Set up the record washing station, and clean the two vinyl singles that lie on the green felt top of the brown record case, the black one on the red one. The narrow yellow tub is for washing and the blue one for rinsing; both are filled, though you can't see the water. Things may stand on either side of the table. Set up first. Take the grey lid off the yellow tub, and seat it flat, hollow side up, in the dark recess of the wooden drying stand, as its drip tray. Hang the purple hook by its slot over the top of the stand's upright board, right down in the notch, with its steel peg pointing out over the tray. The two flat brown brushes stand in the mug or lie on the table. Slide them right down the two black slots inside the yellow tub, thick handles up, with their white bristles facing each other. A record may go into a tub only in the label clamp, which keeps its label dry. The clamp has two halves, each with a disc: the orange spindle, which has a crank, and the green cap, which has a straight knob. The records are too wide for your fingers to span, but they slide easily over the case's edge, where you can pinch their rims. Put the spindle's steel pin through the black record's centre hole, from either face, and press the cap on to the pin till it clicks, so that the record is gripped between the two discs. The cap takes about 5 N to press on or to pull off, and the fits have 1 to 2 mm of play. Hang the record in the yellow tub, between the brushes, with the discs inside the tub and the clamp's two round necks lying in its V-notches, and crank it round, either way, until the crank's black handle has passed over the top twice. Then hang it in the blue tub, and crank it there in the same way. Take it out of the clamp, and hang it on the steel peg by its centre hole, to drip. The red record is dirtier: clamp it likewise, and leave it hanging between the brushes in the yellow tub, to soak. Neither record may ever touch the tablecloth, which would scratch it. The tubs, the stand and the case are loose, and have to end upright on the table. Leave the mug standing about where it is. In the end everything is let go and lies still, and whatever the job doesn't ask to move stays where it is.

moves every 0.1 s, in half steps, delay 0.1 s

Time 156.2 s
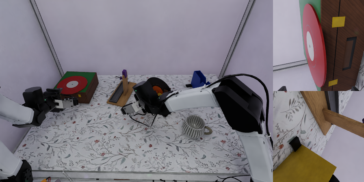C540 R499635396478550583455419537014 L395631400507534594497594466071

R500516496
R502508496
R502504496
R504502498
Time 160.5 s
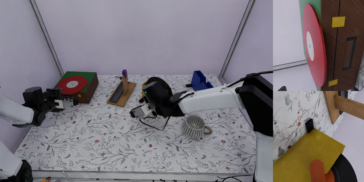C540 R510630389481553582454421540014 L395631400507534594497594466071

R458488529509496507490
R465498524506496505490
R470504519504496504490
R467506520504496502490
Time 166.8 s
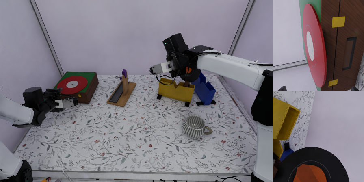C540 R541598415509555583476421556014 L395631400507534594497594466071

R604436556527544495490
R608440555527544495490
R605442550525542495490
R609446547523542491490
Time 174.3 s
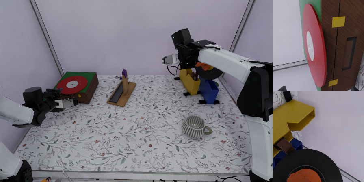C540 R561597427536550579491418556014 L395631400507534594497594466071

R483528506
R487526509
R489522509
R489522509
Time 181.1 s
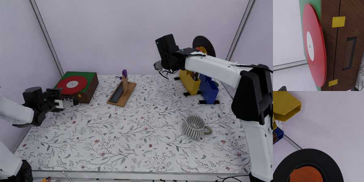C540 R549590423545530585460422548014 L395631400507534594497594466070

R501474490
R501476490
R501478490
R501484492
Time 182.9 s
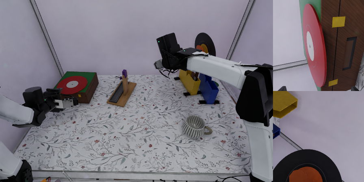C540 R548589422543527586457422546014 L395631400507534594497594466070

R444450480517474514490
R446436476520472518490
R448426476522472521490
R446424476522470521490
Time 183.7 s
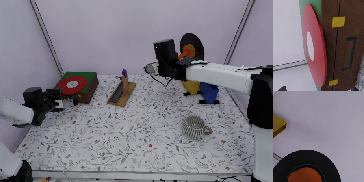C540 R532586415520521596455416528014 L395631400507534594497594466070

R429426472531458528490
R427420470533458530490
R425418467535456530490
R423418465535456532490
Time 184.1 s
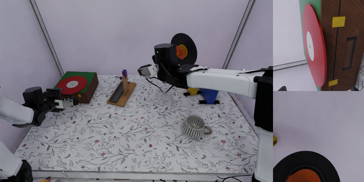C540 R524585412505515599457411516014 L395631400507534594497594466070

R424420463537454532490
R424418463537452532490
R424416461536450534490
R422414459538450537490
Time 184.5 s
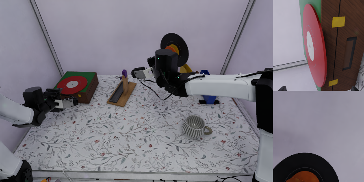C540 R515584409488506599463407501014 L395631400507534594497594466070

R423410455538450539490
R421414453538448539490
R419426452538446537490
R419438454536446534490
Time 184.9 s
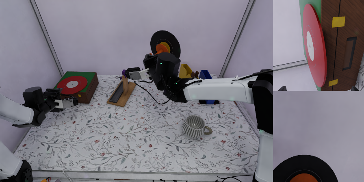C540 R506579405471492595476404485014 L395631400507534594497594466070

R416458456535446532490 L508496501502506500500
R412478458533446528490 L516490502504512500500
R412488458529446525490 L540468482516530502495
R415486454528446523490 L560444465526546503495
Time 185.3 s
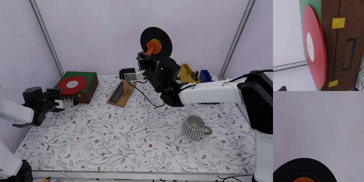C540 R495578401454477586492405470014 L397631400510533594496594467069

R419478452526446523490 L575424446536558504493
R423466451526448523490 L582410437542564507500
R425456451525448525490 L587408442543568507493
R427450451525450525490 L589416444543570509495
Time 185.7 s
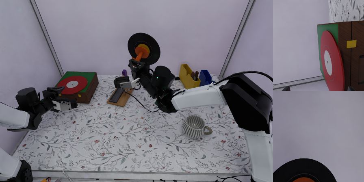C540 R487583399443472577499406466014 L405621394530520593491598482062

R431450452525450525490 L594424452539570509494
R433456452526452523490 L595430459539570509500
R435462454524454521490 L595426475540568507500
R437466457522454517490 L594420491542566507500
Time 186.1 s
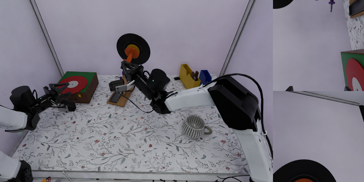C540 R478584397433465565511408462014 L416610388557504582487599504056

R440468457520456514490 L595420511540566507500
R445466455521458512490 L592428519536562506500
R448466458521460512490 L584436522532558506495
R450468458519462512490 L576446523526552505495
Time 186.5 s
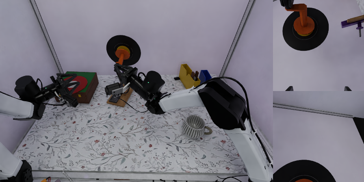C540 R470586395425462554517410461014 L429598391579491561488595528055

R454470463519466512490 L564456521520544502500
R458472463517468512490 L558464523516538502500
R460472463517468512490 L548474520512532501500
R462474465517468512490 L542480519508528501500
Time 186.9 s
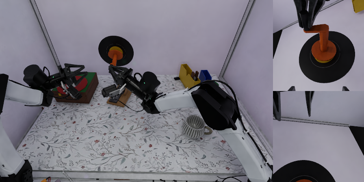C540 R464587394421459545522411460014 L438590395590486540494589544051

R464474466517470510490 L529492511502520500500
R466474466515470510490 L517502506496512500500
R476474467513476508490 L508508503492506499500
R483470470511480507490 L506510505492504499500
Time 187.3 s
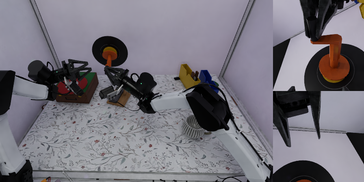C540 R459588393418457537527413459014 L442587396594484531498587550051

R491472471509484507490 L505510509492502499500
R493472473509484507490 L505510509492500499500
R493472475509486507490 L503510510492500499500
R493472475509486507490 L503510508492500499500
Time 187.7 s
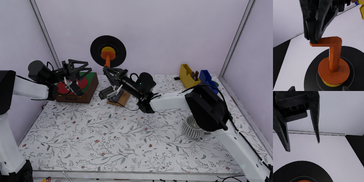C540 R458588392417456535528413459014 L442587396594485530499587549051

R494474479507488507490 L501508508492500499500
R498480484505492507490 L499506506494500499500
R499490490504496504490 L500502504
hold
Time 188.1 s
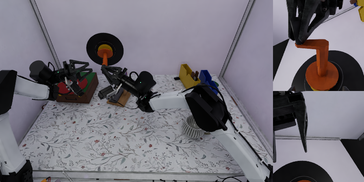C540 R457584390416453528533416458014 L442588397594485530499588547051

hold
R502502504
R502500504
R502500504
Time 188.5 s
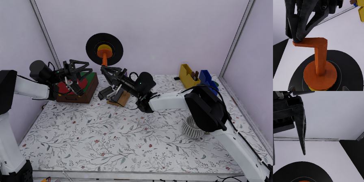C540 R457584389416453527534416458014 L442588397594485530499589546051

R504498504
R502498504
R502500504
R502500504
R502498504
R502498504 L521500510500492502500
R502500504 L540500521500486502500
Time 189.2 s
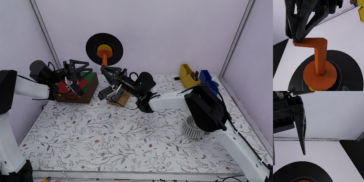C540 R457584389416452527534416458014 L442588397594485530499589546051

R502500504 L556494524502484502500
L556482520508484503500
L534474516510484503500
L523470513512486503500
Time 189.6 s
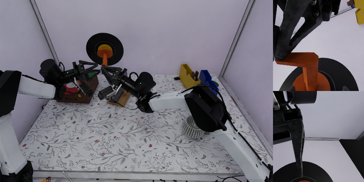C540 R457584389417452528534416458014 L452591400594488533497591542051

L517466510514490502500
L520460504516492502500
L518460500516496500500
L514466500514496502500
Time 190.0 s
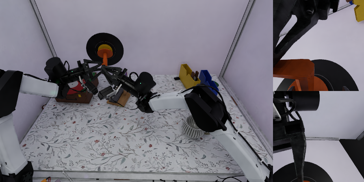C540 R457584389417452528534416458014 L456590402593488536495591542051

L512468499514496502500
L512470501512496501500
L514472502512496499500
L514474502512498499500
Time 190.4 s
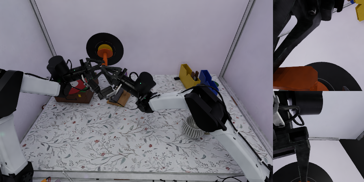C540 R457584389417452528534416458014 L458589403592488537495590542051

L508476501512498501500
L502482500510498501500
L498488500508496501500
L498490500508498501500
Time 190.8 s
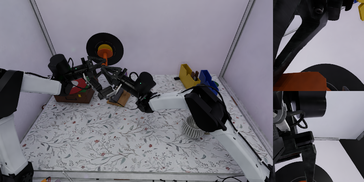C540 R457584389417452528534416458014 L460587403592487536495590544051

L498490498508498501500
L498490498508498501500
L498490498508498501500
L498490498508498501500
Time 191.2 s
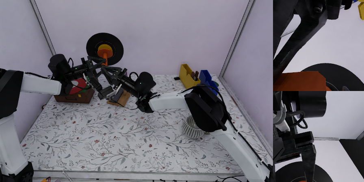C540 R457584389417452528534416458014 L460587403592487537495589544051

L498490496
L498490496
L498490496
L498492496
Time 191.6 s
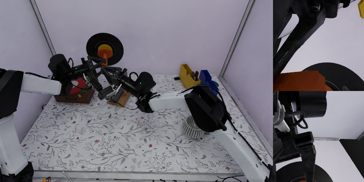C540 R457584389417453528534416458014 L460587403592487537494588546051

L498492496
L501488494502500500484
L501484492502500500484
L501484492502500500481
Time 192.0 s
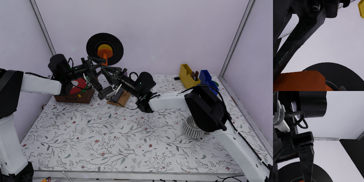C540 R457584389417453528534416458014 L460587403592487537494588547041

L501490494500500500491
L500498496498500500494
hold
hold
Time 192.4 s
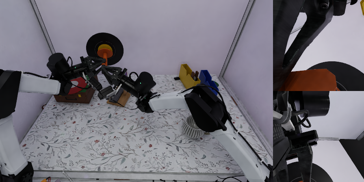C540 R457584389417452528534416458014 L460585403592486537494587548028

hold
L502502498496502500493
L502502498496502500493
L502500498498502500495
L503498494
L502498496
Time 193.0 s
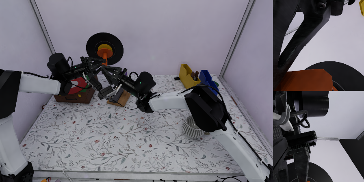C540 R457584389417452528534416458014 L460585403592487538493588547021

L502498496
L502498496500502500479
L502498496500502500479
L502498496500502500481
L500498496500502500481
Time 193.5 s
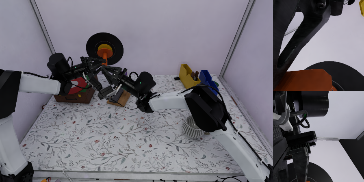C540 R457584389417452528534416458014 L460585403592487538493588547020

L500498498500502500481
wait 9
R500502500500500500531
R500502500500500500531
R500502500500500500527
L498494504
L497494506504494498490
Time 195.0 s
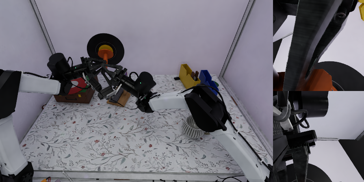C540 R457584389417452528534416457043 L460586402593488536494589545020

L497494506504494498490
L497496506504496498490
R502496498 L498496504504496498490
R504492496502500504500 L498496504
R525502493 L498496504
R545514491 L498496504
R565530491494502503500 L498498504
R580514489491504509500
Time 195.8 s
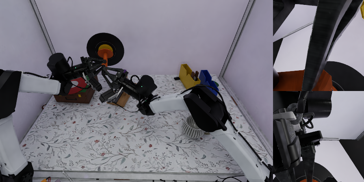C540 R460590387417452528533416457043 L460585402592487536494588546020

R598502507474510515500
R608488520463516526500
R627478537445524538500
R641472548436530545500 L500504500
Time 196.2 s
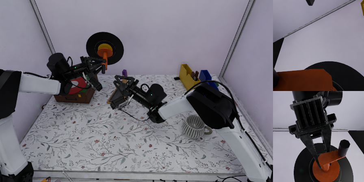C540 R471599389418458539531411468043 L460585402592486537494588548020

R652480558428534550506 L500504500
R656488562424536552506 L500504500
R656498562420538551507 L500504500
R654510562418538549500 L500504500
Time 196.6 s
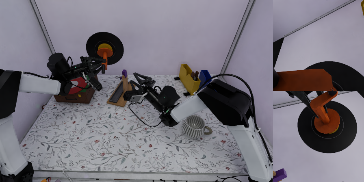C540 R492602397434464566541409492049 L460585402592486537494588548020

R650520559416536547500 L500504500
R648532557414536545500 L500504500
R649544555412536544505 L500504500
R645554549411536542505 L500504500
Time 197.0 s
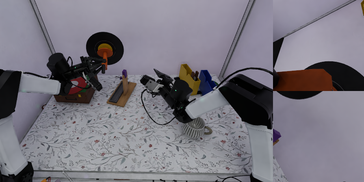C540 R514604406455481587559420514052 L460585402592486537494588547020

R642560544409536542505 L500504500
R641568538407534540500 L500504500
R639570534407534540500 L500504500
R635560534409534540500 L500504500
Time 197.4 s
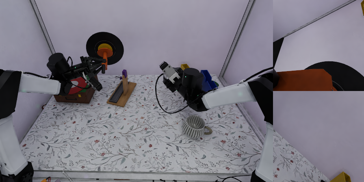C540 R536609414474511596576441528057 L460585402592486537494588547020

R627548531413534542505 L500504500
R620542524415530543505 L500504500
R611540515419528541506 L500504500
R601546512421526539500
